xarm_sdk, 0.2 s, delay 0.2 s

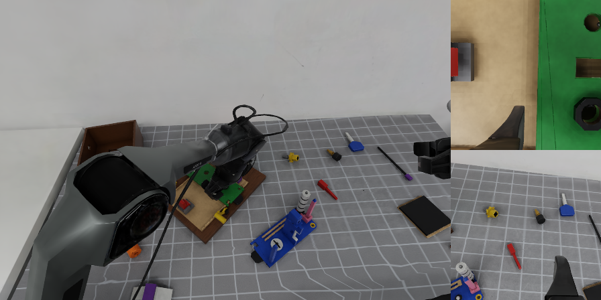R 268 -278 298, 77 3 -64, 10 -99 7, 37. L 375 59 49, 17 20 -97, 74 -67 0, 81. Camera 11 38 597, 66 2 -75, 0 -100 -3
right.set_servo_cartesian([267.9, -277.9, 298.2, 173.7, -50.2, 10.4])
right.set_gripper_position(312)
left.set_servo_cartesian([374.9, 59.5, 48.8, -179.9, -15.2, 48.0])
left.set_gripper_position(690)

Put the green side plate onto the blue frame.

right.set_servo_cartesian([267.9, -277.7, 298.1, 173.8, -50.2, 10.4])
right.set_gripper_position(311)
left.set_servo_cartesian([378.9, 64.0, 33.4, -180.1, -15.1, 48.5])
left.set_gripper_position(691)
